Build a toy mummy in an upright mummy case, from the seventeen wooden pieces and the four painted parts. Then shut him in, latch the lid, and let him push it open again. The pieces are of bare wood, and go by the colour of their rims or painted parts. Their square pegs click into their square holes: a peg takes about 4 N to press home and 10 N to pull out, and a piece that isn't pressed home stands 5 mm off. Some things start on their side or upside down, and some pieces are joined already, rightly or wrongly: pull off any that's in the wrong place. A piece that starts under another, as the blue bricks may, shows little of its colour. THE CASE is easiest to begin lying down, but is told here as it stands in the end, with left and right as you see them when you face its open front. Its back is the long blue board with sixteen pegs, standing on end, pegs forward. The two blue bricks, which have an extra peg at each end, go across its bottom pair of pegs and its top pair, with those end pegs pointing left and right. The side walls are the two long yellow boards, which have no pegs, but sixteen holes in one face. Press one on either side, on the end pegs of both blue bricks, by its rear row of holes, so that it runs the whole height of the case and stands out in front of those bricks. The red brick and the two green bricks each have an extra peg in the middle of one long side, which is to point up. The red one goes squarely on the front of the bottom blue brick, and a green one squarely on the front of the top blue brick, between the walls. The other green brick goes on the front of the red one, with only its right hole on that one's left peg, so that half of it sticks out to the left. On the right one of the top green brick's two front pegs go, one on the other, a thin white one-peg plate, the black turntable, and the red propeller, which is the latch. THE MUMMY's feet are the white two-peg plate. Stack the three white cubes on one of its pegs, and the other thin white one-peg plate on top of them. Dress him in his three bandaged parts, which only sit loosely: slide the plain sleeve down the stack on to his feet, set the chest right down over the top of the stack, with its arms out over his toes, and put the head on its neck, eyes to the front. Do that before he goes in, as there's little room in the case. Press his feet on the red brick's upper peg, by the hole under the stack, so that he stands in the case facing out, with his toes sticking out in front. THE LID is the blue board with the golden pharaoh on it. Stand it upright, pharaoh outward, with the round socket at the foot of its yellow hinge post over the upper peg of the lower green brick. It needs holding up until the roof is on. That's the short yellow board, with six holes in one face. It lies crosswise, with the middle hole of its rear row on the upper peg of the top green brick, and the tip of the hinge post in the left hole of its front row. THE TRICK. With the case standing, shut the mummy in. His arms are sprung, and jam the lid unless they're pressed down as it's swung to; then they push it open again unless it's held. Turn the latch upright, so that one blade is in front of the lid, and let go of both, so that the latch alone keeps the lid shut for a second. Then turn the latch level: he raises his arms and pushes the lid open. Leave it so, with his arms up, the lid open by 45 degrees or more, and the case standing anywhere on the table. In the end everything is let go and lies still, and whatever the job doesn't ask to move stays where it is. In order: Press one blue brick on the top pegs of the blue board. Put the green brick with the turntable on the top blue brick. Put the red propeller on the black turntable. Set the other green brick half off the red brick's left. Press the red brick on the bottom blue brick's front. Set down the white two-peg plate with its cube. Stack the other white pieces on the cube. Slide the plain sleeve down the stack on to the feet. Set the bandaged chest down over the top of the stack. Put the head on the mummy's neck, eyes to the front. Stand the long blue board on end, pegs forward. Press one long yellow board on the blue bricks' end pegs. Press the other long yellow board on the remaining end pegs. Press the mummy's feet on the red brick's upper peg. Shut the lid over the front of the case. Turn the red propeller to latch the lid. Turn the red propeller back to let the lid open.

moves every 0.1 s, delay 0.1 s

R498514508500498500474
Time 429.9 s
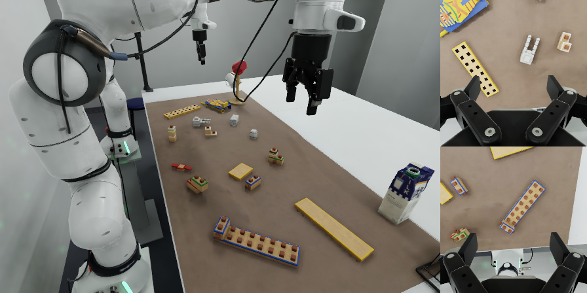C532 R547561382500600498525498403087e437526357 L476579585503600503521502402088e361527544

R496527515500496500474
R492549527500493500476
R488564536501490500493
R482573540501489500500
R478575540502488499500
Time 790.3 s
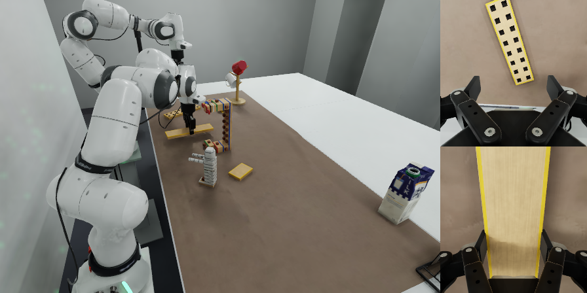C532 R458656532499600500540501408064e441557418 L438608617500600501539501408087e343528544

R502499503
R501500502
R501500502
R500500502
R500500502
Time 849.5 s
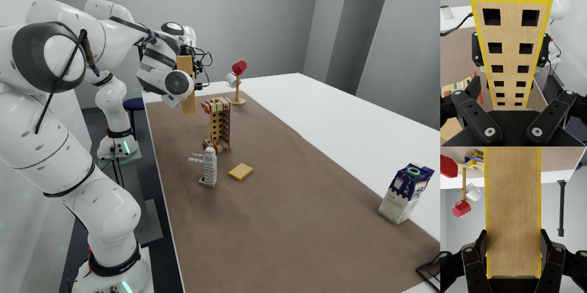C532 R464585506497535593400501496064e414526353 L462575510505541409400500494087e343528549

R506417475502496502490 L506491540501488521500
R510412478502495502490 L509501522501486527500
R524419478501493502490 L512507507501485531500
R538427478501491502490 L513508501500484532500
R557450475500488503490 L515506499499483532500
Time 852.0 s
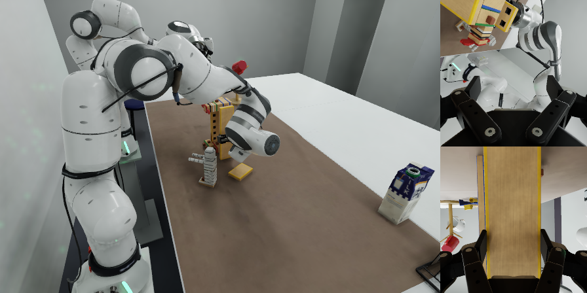C532 R505633484461537584409497459064e453534378 L484573517526538411567427488087e353527546

R506495512504502499490 L518521499489481530500
R505496510503502500490 L517530498489481530500
R505497510503502500490 L515538498488481530500
R503499508503502499490 L515551498488481530500
R502501507 L514562498488481531500
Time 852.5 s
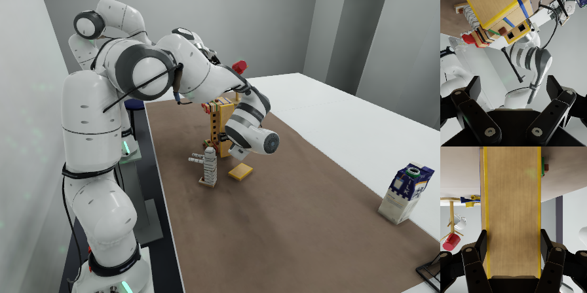C532 R507631486462536586408498460064e453534379 L489581517530536412589455511087e357527547

R501503504 L513576499489483528500
R500503502 L511586499490485524500
R500502501 L510592500492487520500
L509595500493489518500
L507580500495491513500
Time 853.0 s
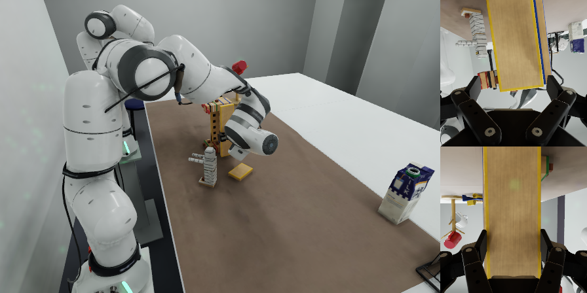C532 R507632487463535586408500461064e453534379 L493613516534535413594492534087e370528549

L506565499497494509500
L505539500499496504500
L503519500501497501500
L503505500
L503500500503498498500
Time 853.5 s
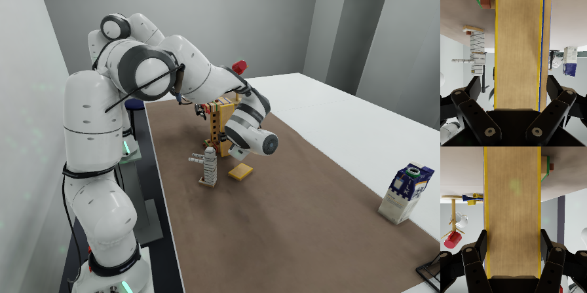C532 R507632487463535586408500461064e453535379 L494629516535534412592503538087e381530552

L503499500503499498500
L503499500502499498500
L502499500
hold
hold
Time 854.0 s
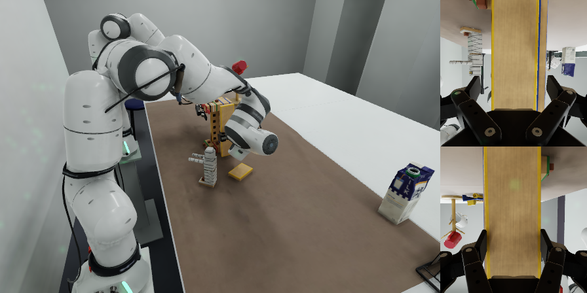C532 R507632487463535586408500461064e453535379 L495629516536534413592502539087e382530552

L498499501
L498498501
L498498500
L498499500
L497499500
L497500500
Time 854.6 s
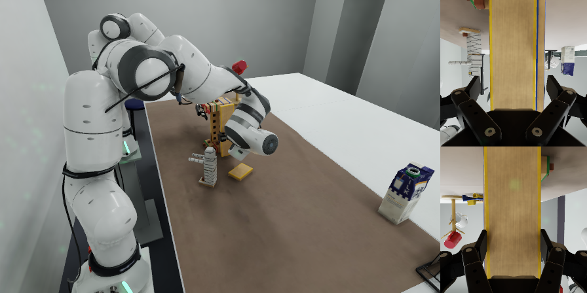C532 R507632487463535586408500461064e453535379 L495629516536535413592500539087e381530552

L497500500
L497501499
L498500499
hold
hold
hold
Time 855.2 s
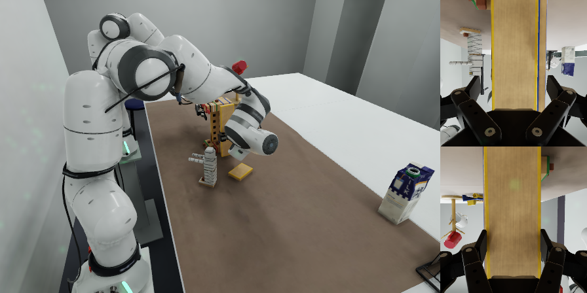C532 R507632487463535586408500461064e453535379 L494629516536535414592501539087e381530552

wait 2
L501504497
L503506495
L503508493
L505510493
L506512493
L507514493
L508516493
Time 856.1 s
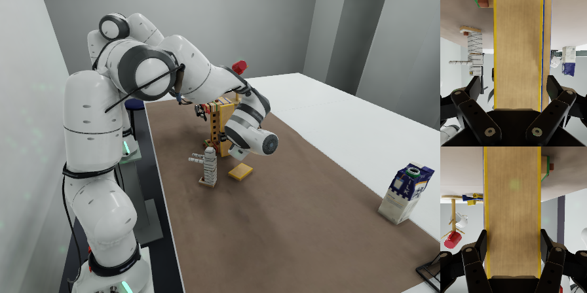C532 R507632487463535586408500461064e453535379 L494629513537534413592501539087e381530551

L508515494
L508514496
L507512497
L507511498
L507509498
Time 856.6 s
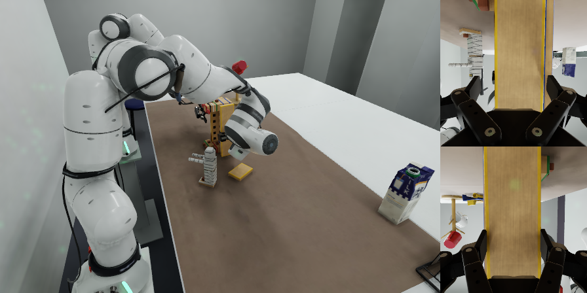C532 R507632487463535586408500461064e453535379 L494632512537535414592501539087e382530551

L508505499
L507502501
L505499502
L502499502
L499498501
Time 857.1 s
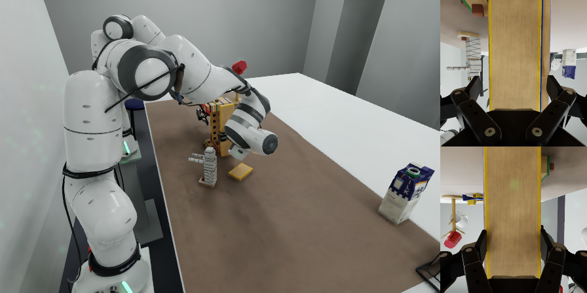C532 R507632487463535586408500461064e453534379 L497634512536535413592501539087e385531552

L498498500
L498499500
L498499500
L498498500
L498499500
L498499500
L498499500
L498499500
L498499500
L498499500
L498499500
L498499500
L498499500
L498499500
L498499500
L498499500
L498499500500500500460
L498499500500500500460
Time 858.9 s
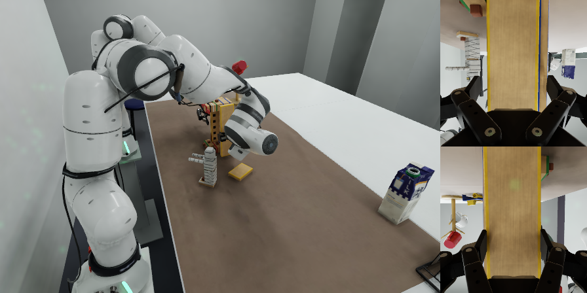C532 R507632487463535586408500461064e453534379 L497634512536535414592501539086e385531552

L498499500500500500460
L498499500500500500460
L498499500501500500460
L498499500500500500460
L498499500500500500460
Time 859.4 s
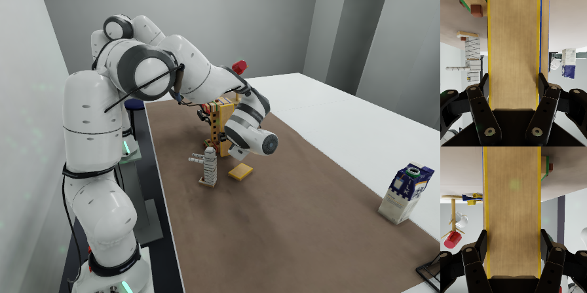C532 R507632487463535586408500461064e453534379 L496634512536534413592501539064e385531552

L498499500
L499499500
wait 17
R499501504
R497501506 L500499500
R496502509500500501490
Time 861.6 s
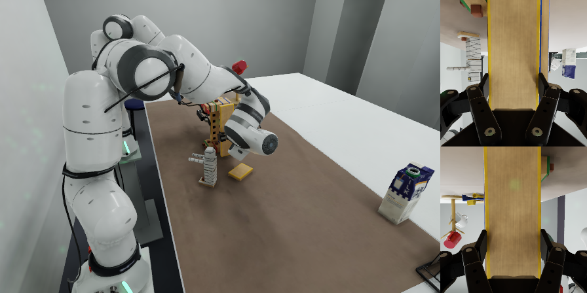C532 R507632487463535586408500461064e453534379 L496634512536535414592500539064e385531552

R496502510
R497503511
R498504511
R499504509
R501504507
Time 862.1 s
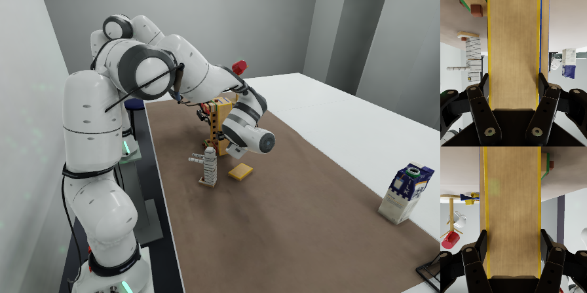C532 R504632490463535586408500461064e452534380 L496633512536535414592500539064e385531552

R502504505
R503504504
R503504504
R503504504
R503504504
R503503504
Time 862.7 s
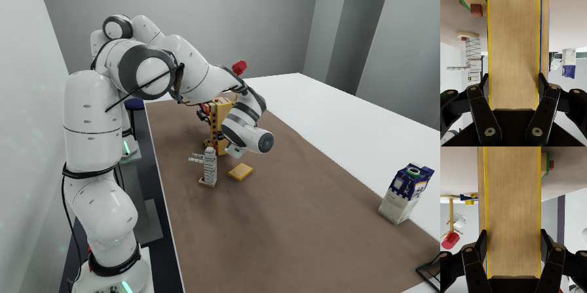C532 R504632490463535586408500461064e453535380 L496633512536535414592500539064e385531552

R503502503
R504500503
R504499502
R503498501
hold
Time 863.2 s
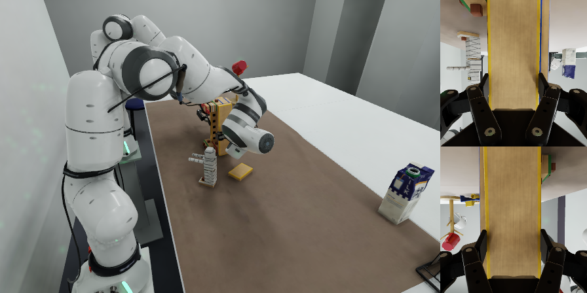C532 R505633491463535586408499461064e453535381 L496633512537534414592500539064e385531552

hold
hold
hold
hold
hold
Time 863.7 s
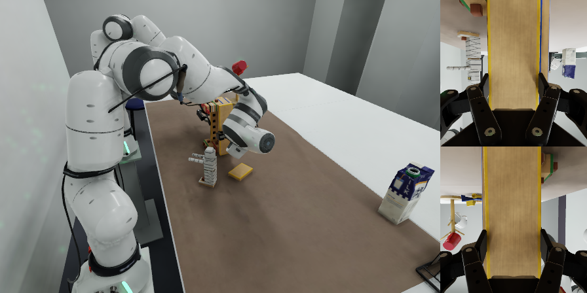C532 R505633491463534586408499461064e454535381 L496633512536534413592501539064e385531552

R498500499
R498500499
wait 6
R498501500 L500502500
R497502501 L500503500
R496502504500499501490 L500503499
R495502506 L500503498
R494502508 L500503497
R495501509501499500490 L500502495
R497501508 L500502495
R498501508 L500502496
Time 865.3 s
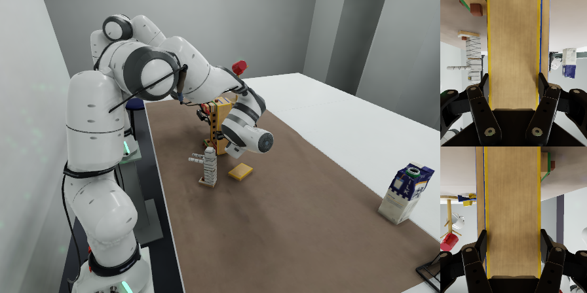C532 R503633493462534586408498460064e454535382 L496633512536534413592501539064e385531552

R499500507 L501502496
R499500507 L501502496
R499501507 L501502496
R499500507 L501502497
R499500507 L501502496
R499500507 L501502497
R499500507 L501502497
R498503508502500497490 L501502496499500502490
R498505510504500494490 L501502496499500504490
R498505510502500497490 L501502496499500502490
R496505509500499501490 L501502496500500500490
R495504508498499505490 L500502495501500498490
R495504508497499508490 L500502495502500496490
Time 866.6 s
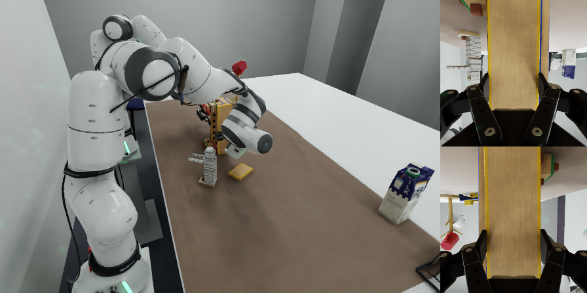C532 R504634493463534587408500461064e454536382 L496633512536534413592501539064e385531552

R496503508499499504490 L500502495501500498490
R496502508501498498490 L500502495500500500490
R495502507503498494490 L501502496499500501490
R495503507504498491490 L501502496499501503490
R494503507502498494490 L501502496499501501490
